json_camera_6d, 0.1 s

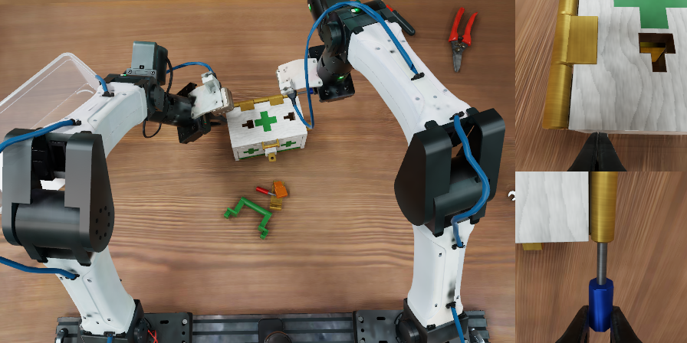R 129 -169 784, -5 14 99, -21 -97 13, 13. L -76 -103 798, 69 8 72, 20 93 -30, 0. Camera 786, 0 -31 -95
{"right": {"position": [0.129, -0.169, 0.784], "rotation": [-0.977, 0.202, -0.073, -0.210, -0.970, 0.126], "gripper": 0.013}, "left": {"position": [-0.076, -0.103, 0.798], "rotation": [0.693, -0.353, -0.628, 0.201, 0.932, -0.302], "gripper": 0.000}}

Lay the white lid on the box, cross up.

{"right": {"position": [0.117, -0.168, 0.788], "rotation": [-0.980, 0.185, -0.066, -0.193, -0.971, 0.141], "gripper": 0.010}, "left": {"position": [-0.075, -0.103, 0.798], "rotation": [0.693, -0.352, -0.629, 0.200, 0.932, -0.302], "gripper": 0.000}}
